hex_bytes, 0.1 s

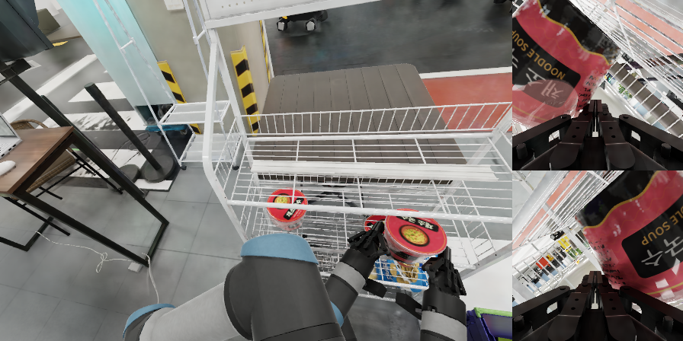R 369 643 193, 46 -1 89, -68 -64 35, 2. L 239 644 276, 68 -1 73, -53 68 50, 1. Camera 1400, -14 75 64, 98 19 0

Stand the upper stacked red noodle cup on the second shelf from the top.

7F77EF8497F0811800FB28077FF83B7E87E97FFFE7
